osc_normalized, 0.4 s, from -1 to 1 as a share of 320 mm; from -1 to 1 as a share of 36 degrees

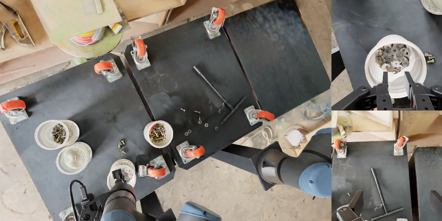R 370 -339 561, 50 2 -86, -1 -100 -3, 88. L 275 310 179, -1 -1 -100, 98 -18 -1, 25. Camera 456 212 829, -3 -23 -97, -43 -87 22

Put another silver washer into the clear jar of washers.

[0.000, 0.000, 0.000, 0.000, 0.000, 0.000, -1.00, -0.018, -0.201, 0.194, 0.006, -0.003, 0.001, 0.44]
